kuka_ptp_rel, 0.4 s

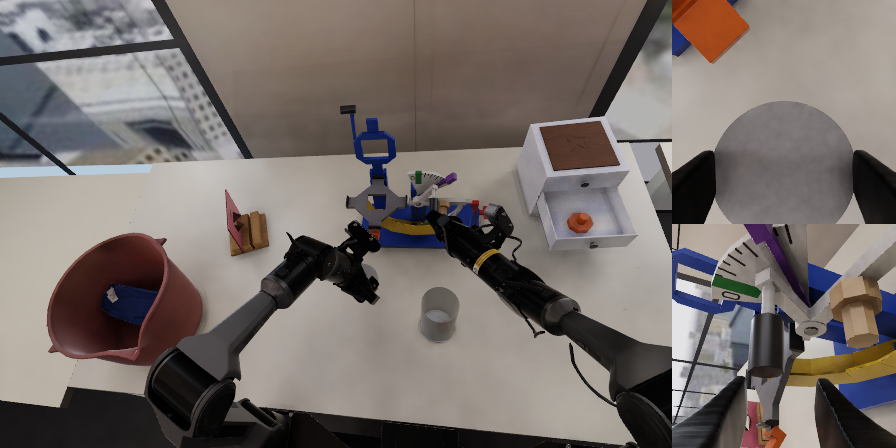R joints 31 97 -50 -17 -28 85, 409 -33 201, 76 59 -27, -1 -41 -91, 34. L joints -26 88 -62 -7 49 20, 304 127 142, 24 -20 -95, -67 -74 -1, 75. Camera -6 1 892, 50 22 -84, 12 -98 -18

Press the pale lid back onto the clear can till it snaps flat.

R: PTP_REL {A1 -2.78, A2 2.10, A3 2.52, A4 -4.76, A5 -2.80, A6 1.82}
R: GRIP(34.0)
L: PTP_REL {A1 -6.51, A2 1.62, A3 -6.94, A4 0.98, A5 4.26, A6 -2.49}
L: GRIP(64.2)
